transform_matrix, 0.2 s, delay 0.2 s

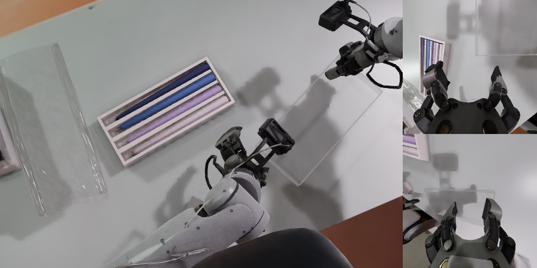R 491 -366 82, 11 45 -89, 44 -82 -37, 61. L 375 -124 72, 51 -32 -80, -82 -47 -34, 100. Camera 192 33 1288, 20 -6 -98, -29 -96 0
right matrix: 0.892 0.439 0.108 0.491 0.349 -0.821 0.452 -0.366 0.287 -0.366 -0.886 0.082; gripper: 0.061
left matrix: 0.269 -0.815 0.513 0.375 -0.824 -0.470 -0.316 -0.124 0.499 -0.338 -0.798 0.072; gripper: 0.100

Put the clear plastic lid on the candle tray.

right matrix: 0.885 0.452 0.111 0.480 0.356 -0.812 0.463 -0.394 0.299 -0.371 -0.879 0.076; gripper: 0.060
left matrix: 0.268 -0.805 0.529 0.362 -0.808 -0.487 -0.333 -0.135 0.525 -0.338 -0.781 0.074
